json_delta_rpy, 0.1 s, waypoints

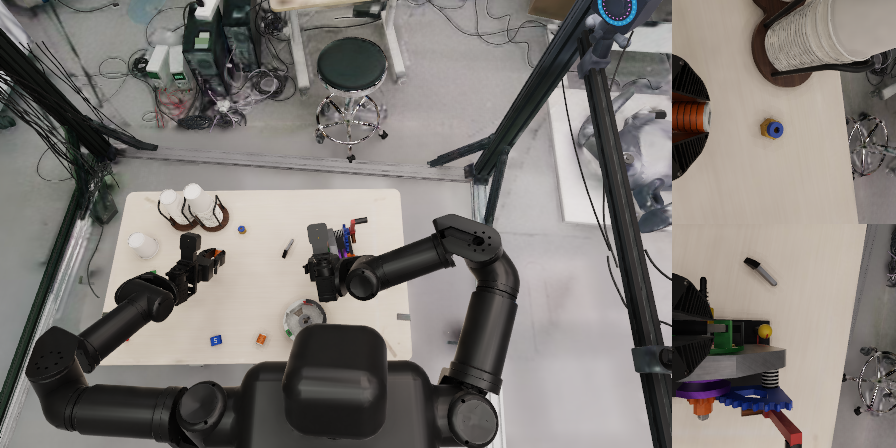R 390 41 191, 49 10 -86, 18 -98 0, 12. L 442 381 70, 62 -19 -77, -24 -97 4, 24. Camera 48 -5 1288, 38 0 -93, 0 -100 -1

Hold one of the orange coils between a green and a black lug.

{"right": {"position": {"x": 0.0, "y": -0.1, "z": 0.4}, "rotation": {"roll": -0.1, "pitch": 0.0, "yaw": 0.0}, "grip": 0.00}, "left": {"position": {"x": -0.6, "y": 8.2, "z": 3.2}, "rotation": {"roll": -8.0, "pitch": 0.7, "yaw": 5.0}, "grip": 0.00}}
